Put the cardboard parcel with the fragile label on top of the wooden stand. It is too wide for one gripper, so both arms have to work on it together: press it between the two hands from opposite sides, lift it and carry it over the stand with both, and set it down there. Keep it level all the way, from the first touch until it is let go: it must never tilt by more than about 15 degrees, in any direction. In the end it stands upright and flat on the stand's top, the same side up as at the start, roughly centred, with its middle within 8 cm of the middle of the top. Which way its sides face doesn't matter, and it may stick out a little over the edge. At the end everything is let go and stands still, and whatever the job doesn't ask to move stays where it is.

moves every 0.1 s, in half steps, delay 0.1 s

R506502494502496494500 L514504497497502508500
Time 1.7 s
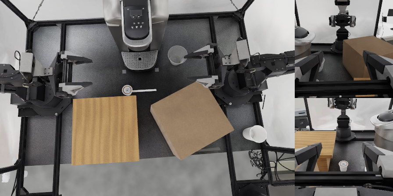C578 R538637306400499493493500600072 L459632301599489507506496400071

R511506487507494488500 L527508492495504518500
R522512475514488477500 L553510482490508531500
R533506464518484471500 L572508471485512541500
R539508455522482467500 L585512460483512547500
R543510455524482468500 L588514452483510549500
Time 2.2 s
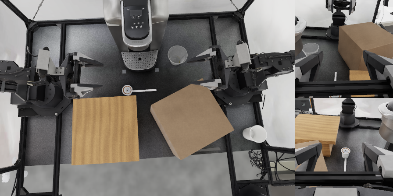C578 R542642303402517488486494599072 L469637299599512503504489401071

R547514457526484468500 L588514440485506549500
R549514461530484470500 L589516432488502551500
R552514466530486472500 L590516420495498550500
R552516468528490472500 L590516412495494548500
R561518464530490474500 L587524398495486546500
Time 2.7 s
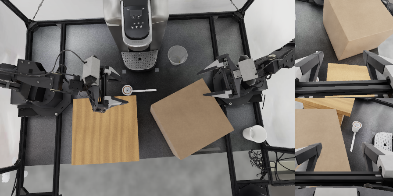C578 R553649293413546482471482594072 L489646285585553497511476403071

R565524464532490476500 L584528387497482544500
R574524467533492482500 L575532375497478540500
R580522469533494486500 L567532372500476536500
R580516475529494492500 L554526385500478530500
R577512483524494496500 L543520397500480524500
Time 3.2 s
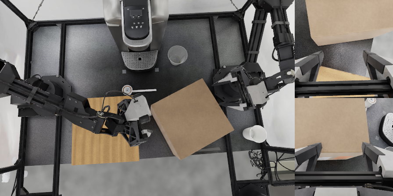C578 R571658286426566489459468586072 L507660260560580507535481408071

R561506492518498497500 L529504426499484514500
R546502495514498499500 L518490445497488508500
R524498498506500500500 L510476471496494500500
R510494495 L503466486496498496500
R502492494 L500460494497500492500
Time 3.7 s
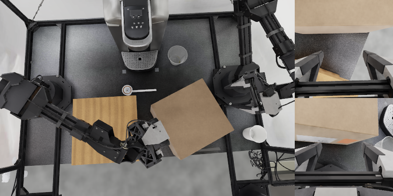C578 R582661285429570496456460580072 L512668246547588512546488412071

R500490494 L498460496499500492500
R500490494 L500460498499500492500
R500490494 L500460498499500492500
R498492496 L498464498498500494500
R498494496 L498470496496500494500
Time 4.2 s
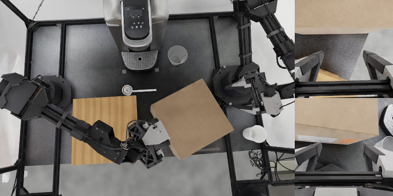C578 R582660284428570496456460580072 L512667246547587513547488412071

L498474498
L500484500
L498490500
L500496502
hold
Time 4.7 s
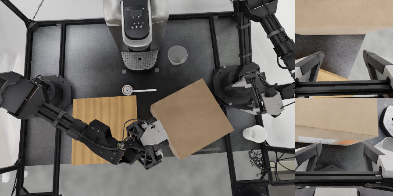C578 R582659284428569495456460581072 L512663246549586512546485413071

hold
hold
R498526502 L504526504
R494550504 L507552511
R488588503 L511586515
R486612505 L513614519
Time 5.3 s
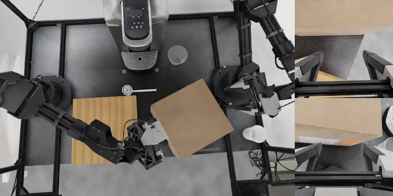C578 R582664283428569494456461581072 L513666245551585510545483412071

R478604500 L520612525504498504500
R472584496 L524602530506498506500
R468552496 L526572530504498506500
R468528496 L526548528504498506500
R472512496 L528532530504498506500
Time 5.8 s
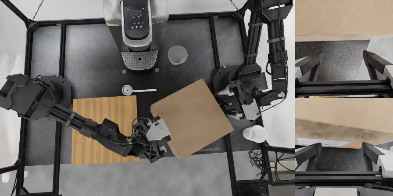C578 R577680281428569494456461581072 L517681249552585510546483413071

R474508496 L528526530504498506500
R480506497502500502500 L529522546504494502500
R484504495502498504500 L530522560504490500500
R486500495 L537518577504488498500
R486498495500498506500 L542516595504486498500
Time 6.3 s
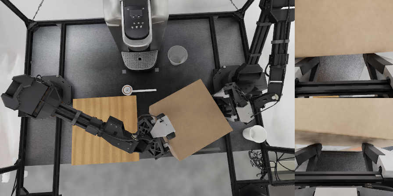C578 R573681280427569495457461581072 L521682251551585511546483413071

R488498497 L542514593506486498500
R490498497 L542514591506486498500
R488496497 L540518593506486498500
R490498499 L542516591504486498500
R490498497 L540516593506486498500
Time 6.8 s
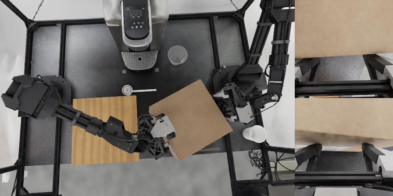C578 R573682279427568495457460581072 L521682251551585511546483413071

R490498497 L540516593506486498500
R490498497 L540516591506486498500
R490496497 L540518593506486498500
R490496497 L540516591506486498500
R490496497 L540516593506486498500
R490494499 L540506593506486498500
R488490501 L540496593506484500500
R488470499 L540476595506484498500
R488452497 L542454595506486496500
R490416493496502506500 L537412597507490492500
R489388489494506506500 L533378599505492490500
R487372487494512506500 L527356600505496490500
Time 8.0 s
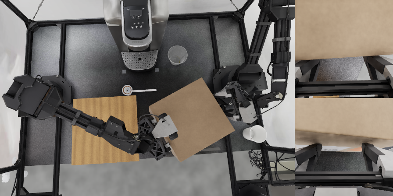C578 R573674279428569497457459580072 L521676251549587511546485413071

R485370487494516506500 L523352604505500490500
R479372485493522508500 L513356603505506490500
R473376482495526508500 L507368603505508490500
R465384482495528508500 L501380598505510490500
R461394483495530508500 L500392592505512490500
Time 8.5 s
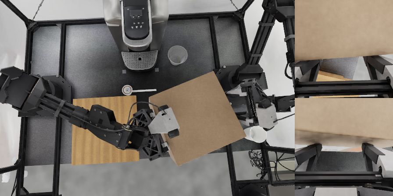C578 R572650275428569505467460585072 L516651253549587504534485407071

R461414489495526508500 L504414586505508490500
R462430493495522508500 L508432581505504490500
R468454500497514508500 L521456578505498490500
R474470506497510508500 L529472572505494490500
R475478510497506510500 L535482571505490490500
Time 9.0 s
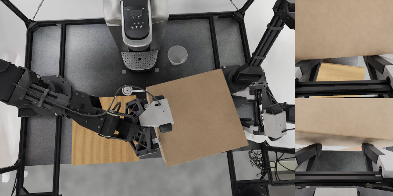C578 R569637271430570514478460589072 L511638256550587498523484404071

R477480510497504510500 L535484569505490490500
R477482510497504510500 L535484571505490490500
R477482510497504510500 L537486571505490490500
R477480510497504510500 L535486569505490490500
R477480512497504510500 L535486569505490490500
R477482510497504510500 L536486567505490490500
R463478508495506510500 L520488563505490492500
R448478504497506510500 L504492560507490492500
R402474499497508510500 L459492549506494494500
R366472493497508510500 L423494537506498494500
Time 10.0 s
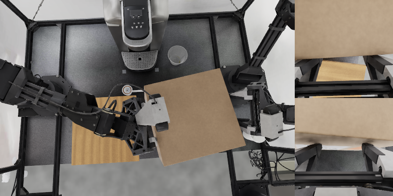C578 R565637271430570515479460589072 L507637257550587498523484404071

R346468489495510512500 L402494531507498492500
R342468491497512512500 L398498527507500492500
R340468493495510512500 L398502523509502493500
R340466495495510510500 L398504519508502495500
R340466499497510510500 L397510515508502497500
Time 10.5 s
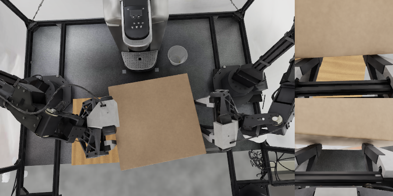C578 R536636266430569519485460590072 L478634255550587495518484403071

R339464503497510512500 L397512515510502497500
R337464505497510514500 L397516511512502497500
R339462509495510514500 L397516509512502495500
R353464514495510514500 L409522506514502495500
R364466519495510514500 L421526507514502495500
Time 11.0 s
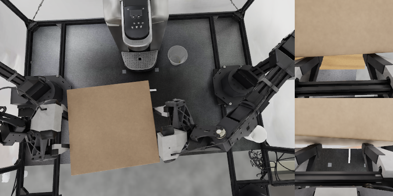C578 R505636260432569524491460591072 L446634252549587491513483402071

R392476523495510514500 L447538506516500495500
R410482528495508514500 L465546508517498493500
R442486532495506514500 L495550508515498493500
R461488535495504514500 L513550509515498493500
R475482536495504514500 L528542508515496493500
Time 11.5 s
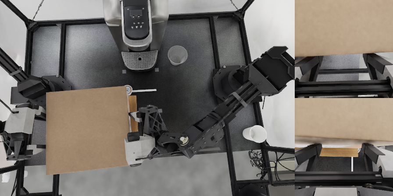C578 R489643258432569526494459591072 L430640251549587490510483402071

R477480539497504514500 L532538508515496493500
R479484539497504512500 L532534508515496493500
R479488539495504510500 L532534508514496495500
R479484539497504510500 L532528508515496493500
R481480539497504510500 L534520508515496493500
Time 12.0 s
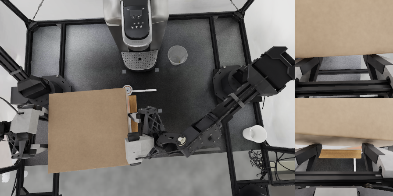C578 R489646258431568525494460591072 L429645251549587490509483402071

R481478539497504508500 L534516508515496493500
R481476541497506508500 L536514508515494493500
R483476539497506508500 L536516508515496493500
R483480539498504506500 L536514508515496493500
R481476541497506508500 L534516508515496493500
R483478539498504506500 L536514508515496493500
R494486524498502502500 L522510507510500495500
R503494510500502498500 L508504507506504496500
R520492505 L492498503506504496500
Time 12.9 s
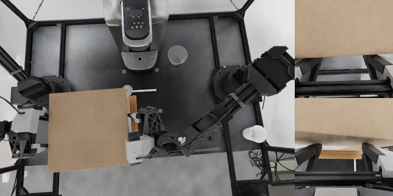C578 R489647258431568526494460591072 L429645252549587489509483402071

R534490498498498498500 L476500500506504498500
R548464501 L466486496508504499500
R556436504 L459476491510502501500
R556398504494498506500 L463452489510502503500
R547382509494500506500 L471438488510500503500
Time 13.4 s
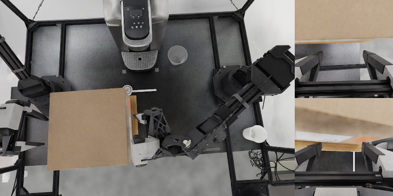C578 R494647257434570528493457590072 L422638253551585486506481402071

R536384506494498506500 L483440491510498503500
R528388506491498507500 L491452487512498501500
R520416505491498507500 L497480486512500501500
R516442507491498507500 L501502484512500501500
R514454505492498505500 L503514484512502503500
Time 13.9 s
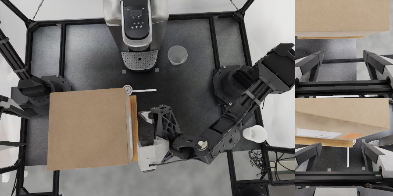C578 R498634258434570529493457590072 L418624254551585486506480402071

R514458505492498505500 L503518484512502503500
R514458505491498507500 L503518484512500501500
R514460505491498507500 L503518484512500501500
R510468505494498506500 L501514488510500501500
R506482502 L501510492
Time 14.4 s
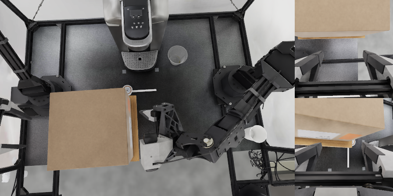C578 R500630258433569527494459591072 L418626252550586489506484402071

R502492502 L500504496
R502496500
hold
hold
hold
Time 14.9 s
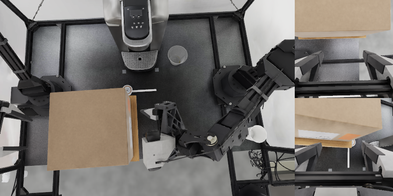C578 R500628258432569526494460591072 L418627251550586490506486401071

hold
hold
hold
hold
hold
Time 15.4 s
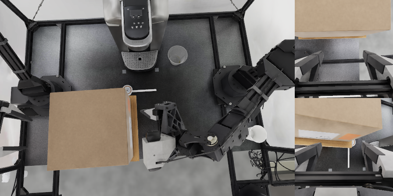C578 R500628258432569526494460591072 L418627251550586491506486401071

hold
hold
hold
hold
hold
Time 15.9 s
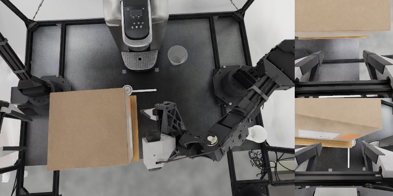C578 R500628258432569526494460591072 L418627251550586491506486401071

done
